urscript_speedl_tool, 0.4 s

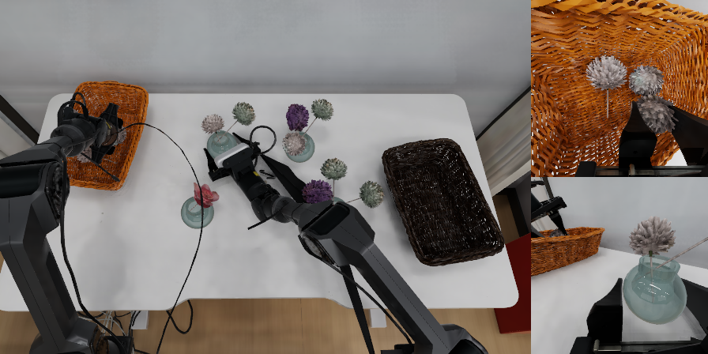R -105 873 506, -55 15 82, 83 0 55, 80. L -380 837 514, -15 86 48, 31 -42 85, 41. Camera 907, 1 90 43, 100 -1 0

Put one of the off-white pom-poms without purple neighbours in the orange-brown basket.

speedl(in_tool([0.000, 0.000, 0.000, 0.00, 0.00, 0.00]), a=5) # right
rq_move(79) # right
speedl(in_tool([-0.004, -0.005, 0.018, 0.00, 0.00, 0.00]), a=5) # left
rq_move(184) # left
